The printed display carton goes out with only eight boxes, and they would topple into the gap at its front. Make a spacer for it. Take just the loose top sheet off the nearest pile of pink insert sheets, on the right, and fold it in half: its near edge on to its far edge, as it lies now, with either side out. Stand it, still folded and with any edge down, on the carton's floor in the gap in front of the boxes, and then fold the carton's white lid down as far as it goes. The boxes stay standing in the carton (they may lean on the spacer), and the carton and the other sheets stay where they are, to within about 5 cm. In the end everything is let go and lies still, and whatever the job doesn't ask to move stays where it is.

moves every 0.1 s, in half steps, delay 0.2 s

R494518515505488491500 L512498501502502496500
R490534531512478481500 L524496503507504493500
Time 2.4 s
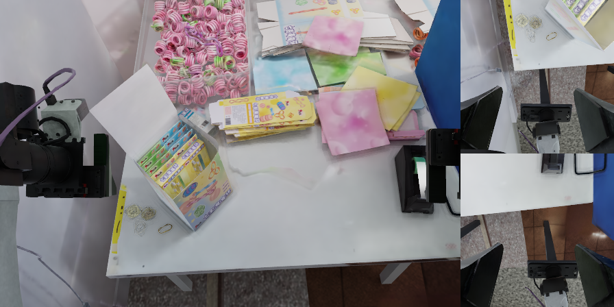C557 R568634316502588548600502491087 L417636326505589546600498493087

R485548545517468472493 L532496504509506491500
R490536553526464467493 L542492505512508487500
R493524562534464466493 L548482504516508486500
R496520566538464466500 L548476502520508484500
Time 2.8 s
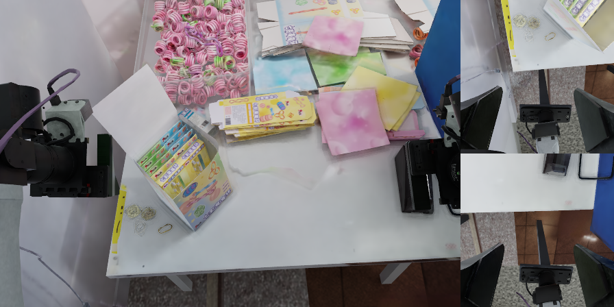C557 R565645319503588547600493506080 L419638327507589546600497491087

R496520566538462466494 L550476500520508484500
R494518568538462466500 L550476502518508482500
R492514570538462466494 L550478504518508482500
R490514571538462466500 L548478506518508482500
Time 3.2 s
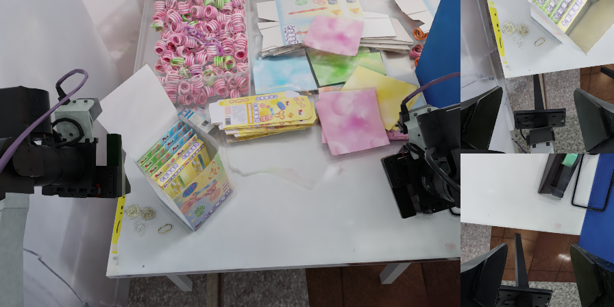C557 R562654326505583556595478524074 L425637327513585550599493487087

R490512571538462466495 L550478502518508482500
R490510571540462466500 L550474504520508482500
R488508571540462466494 L550474504520508482500
R486506573540462466500 L550474504518508482500
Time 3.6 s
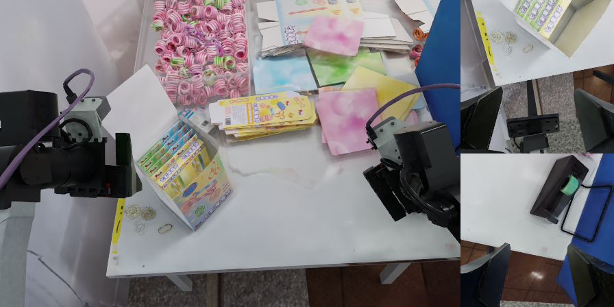C557 R560664334504576565583462540068 L430636328519582554598488483087

R483504575540462466494 L550474504518508482500
R481508574540462466500 L550474504518508480500
R481518574536462466495 L550474504520508480500
R479524574534460466500 L550472504520508480500
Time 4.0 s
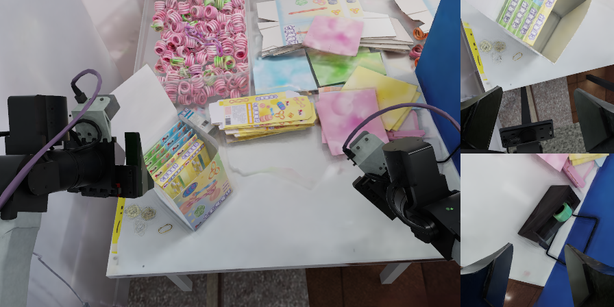C557 R558671341500567575567445549061 L436636329525578557596484479087

R475522574534460466494 L550470504520508480500
R473520573536458468500 L550468506520510480500
R471518573536458470494 L550468506520510482500
R471518573536456470500 L550468506520510482500
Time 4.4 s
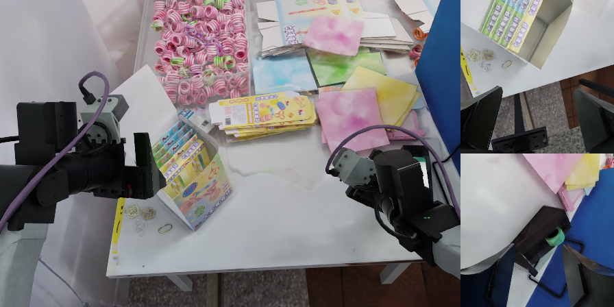C557 R556680349497560580546430554054 L442635329532573560595479475087

R470512569533458472495 L548468504520508482500
R476504564533462476500 L542470503518508482500
R482498554530468481500 L536468502518506482500
R487486541525478489500 L528470501516506486500
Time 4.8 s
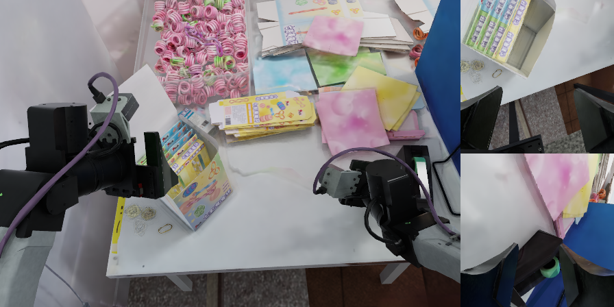C557 R552689356488554584523420555048 L448635330537569562593476471087

R488488533521482490500 L526470499514506487500
R491490529519484492500 L524470499514506487500
R493500527515486492500 L525472497514506487500
R495504522513486491500 L523474497514506487500
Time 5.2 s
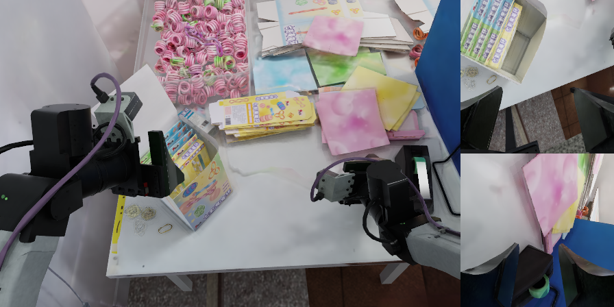C557 R549689361482547586513414550048 L450634331540566564592474469087

R496502520513488491500 L523472497513506489500
R496500520513488493500 L523470497513506489500
R495502522513488493500 L523472497513506489500
R498500516511492495500 L519474496511506489500
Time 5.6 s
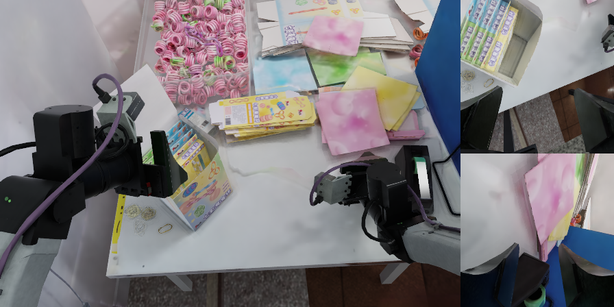C557 R548692363479545587506412547048 L452634332542564565591473468087

R501496512508494497500 L517474494511504491500
R501490510508496499500 L515472494509504491500
R501490508506498501500 L513474493509504491500
R503492508506498501500 L511474495509504493500
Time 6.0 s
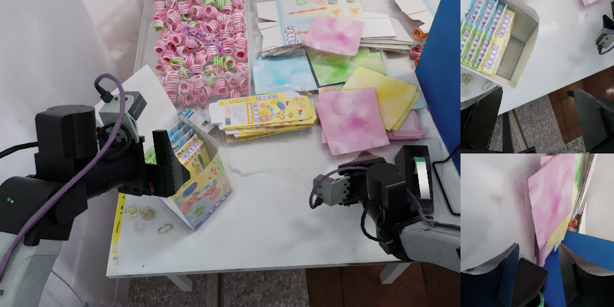C557 R548693364478545587503411546048 L453634332543563565590473467087

R503494508 L511474495509504493500
R501494506 L509476495509502493500
R500498504 L508482497507502495500
L506488499
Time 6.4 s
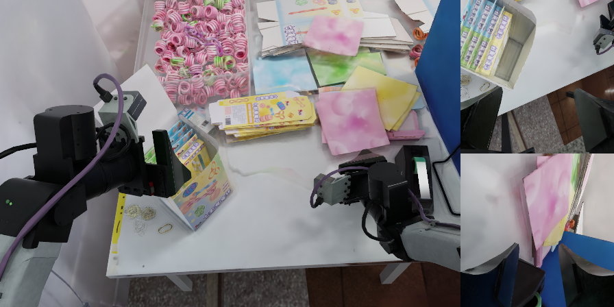C557 R549692365477543587503411545048 L453632331544561566590472466087

hold
hold
hold
hold
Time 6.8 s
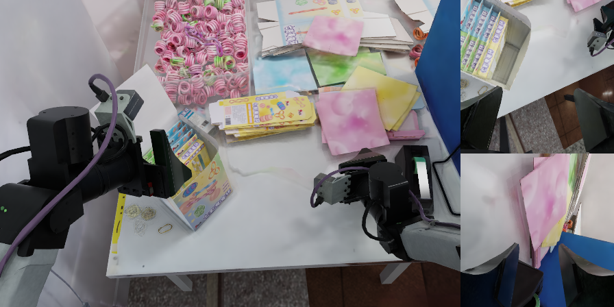C557 R548691365477542588502410544048 L454631331546559567589471465087

R504516517493500493494
R504532533486498484494
R504540551482498480495
R504534555482498478500
R504522539486498482500
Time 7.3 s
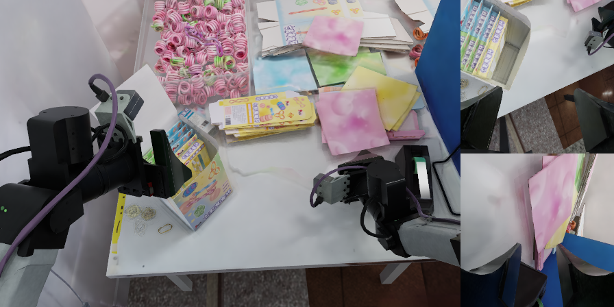C557 R549696369479547586498412548042 L454631331546559567589471465087

R502518530485498486500
R503516529487500488500
R500512532489500491500
R501510522491502493500
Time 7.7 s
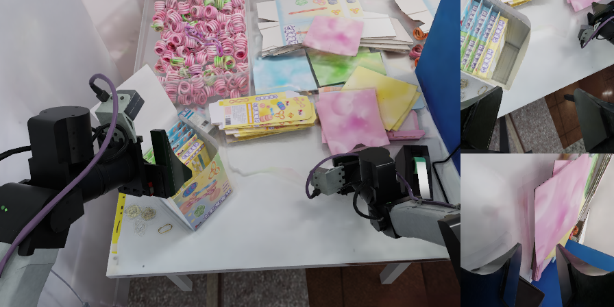C557 R549699375481552583491415552041 L454631331546559566589471465087

R502506518493502493500
R502504518495502495500
R501500522496502496500
R501498524
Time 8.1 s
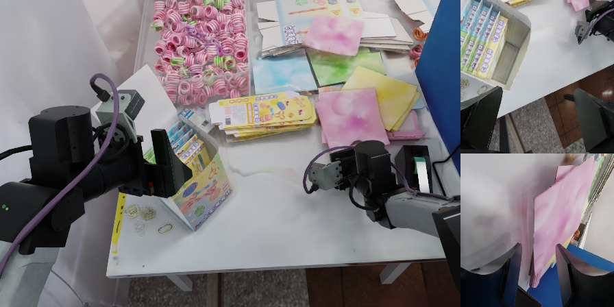C557 R548701378481555582489416554041 L454631331546559566589471465087

R499498524
R500498520
R502498514496502498473
R503498508496502498473
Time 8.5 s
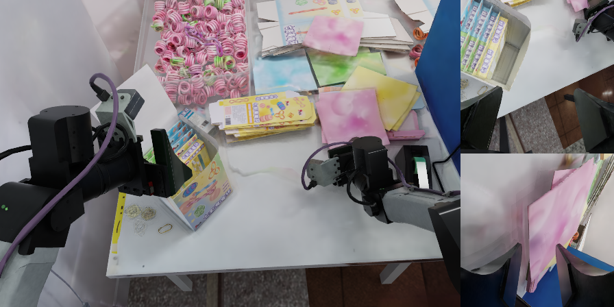C557 R547701381481554582489416553041 L454631331546559567589471465087

R503498508496502498484
R503496508
R503496508
R503496506
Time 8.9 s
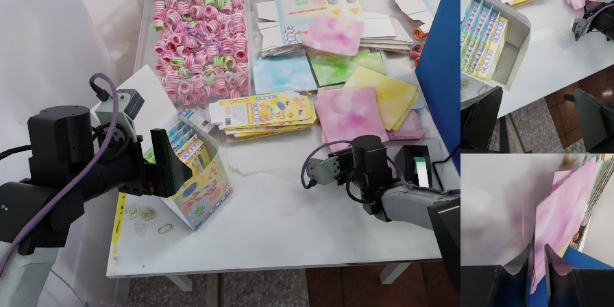C557 R547702381481555581489417554014 L454631331546559567589471465087

hold
hold
hold
hold
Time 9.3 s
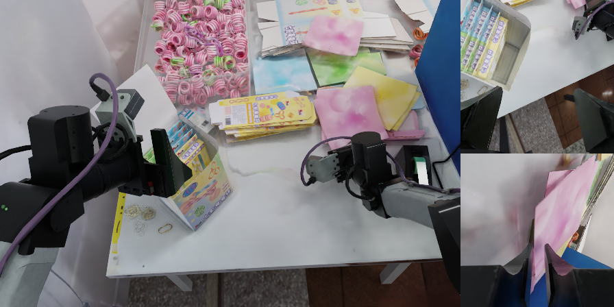C557 R547701382482556581488417555014 L454631331546559567589471465087

hold
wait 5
R500498500500502500495
R500498500500502500495
hold
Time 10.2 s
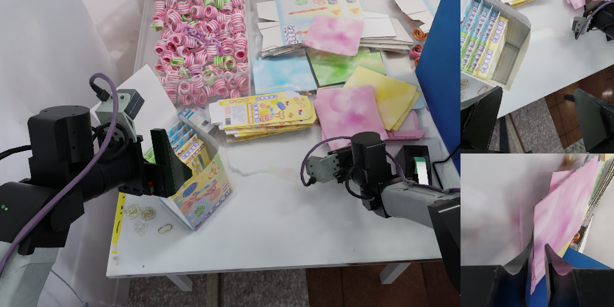C557 R548701382482556581488417555012 L454631331546559567589471465087

hold
hold
hold
hold
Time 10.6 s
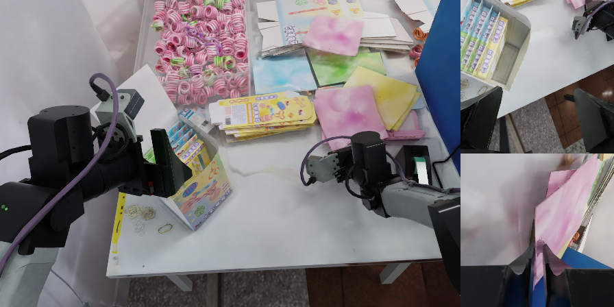C557 R548701382482556581488417555009 L454631331546559567589471465087

hold
hold
hold
hold
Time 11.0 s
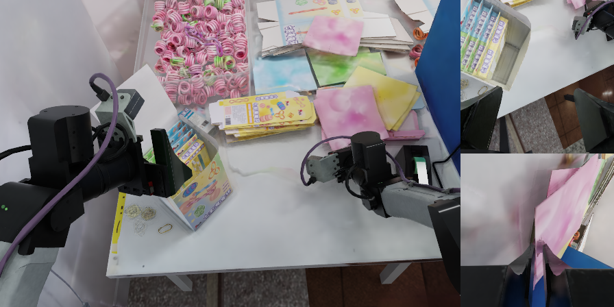C557 R548701382483557581488418555009 L454631331546559567589471465087

R498500500500498500491
R498500500500500500491
R498500500500500500492
R498498500500500500492
R500500500500500500492
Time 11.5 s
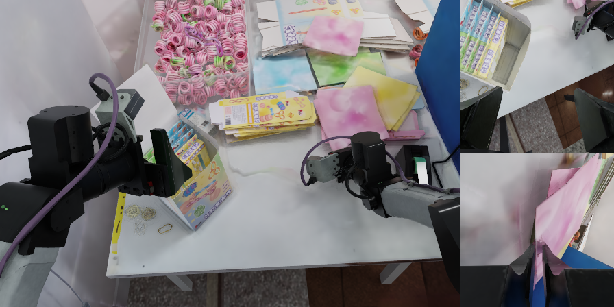C557 R548701382483557580488418556009 L454631331546559567589471464086

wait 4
R503470490 L520504504510508499495
R504442480 L539506511520516500495
R505430478 L545506513524516501500
R505400472506500503492 L544504517530518499494
R506390466506500503492 L546494523536518498494
R508406463 L542490523536518498500
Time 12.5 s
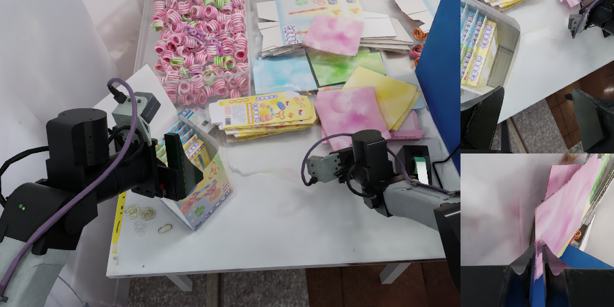C557 R549694380483557580488418556009 L462634332552555565585474455079

R509416455 L546486523538518498494
R510422449 L546486523540518499494
R508426445 L546488521540518499500
R509420443 L546486521540518499494
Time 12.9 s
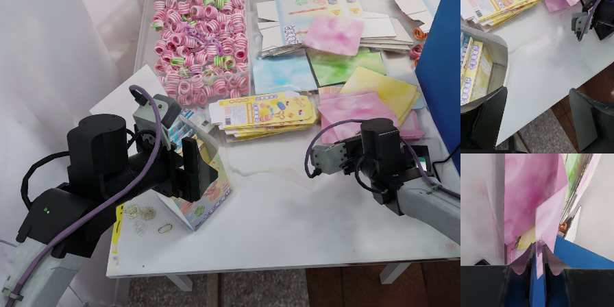C557 R550681377483556581489417555009 L469635334558548566581479445072

R507418440 L546484523541518497494
R505418440 L546484523541520497500
R501414440498498502492 L548486524541520497494
R497408441500496502492 L552490522540522499494
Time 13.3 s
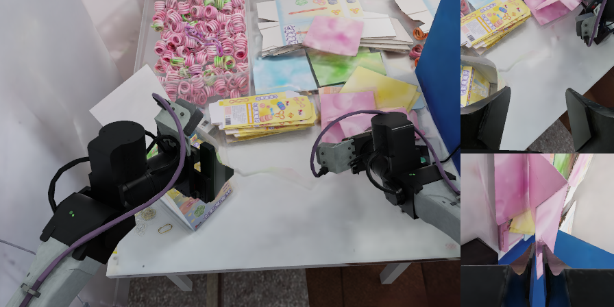C557 R551670370483556581488417555009 L476636336564539566575488435067

R495404443502494502492 L556494521538524498500
R489402442504492502492 L556500521536524498494
R483404440502488502492 L556502519536524498494
R479408441502484502492 L556500517536524498500
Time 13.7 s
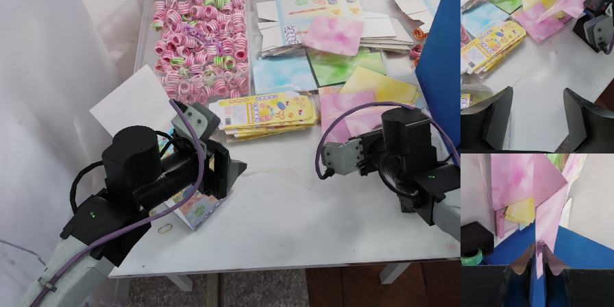C557 R552658363482557581487418555009 L483636339570529565569499427059

R475408439502482502492 L559498515536526498494
R473410436502478502492 L559496515536526498495
R467412436500474502492 L557498513536526498500
R465412436500472502492 L555500510536526498494
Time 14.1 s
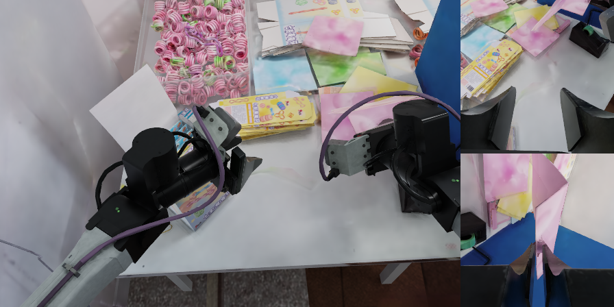C557 R550645356479556580486417554009 L491637342576520561561509421051

R463414433500472502492 L555502508536526498494
R463422433500472502492 L552500506534526498500
R470442444500476502492 L540500503529520497500
R476452449500478500492 L532498500527518497494
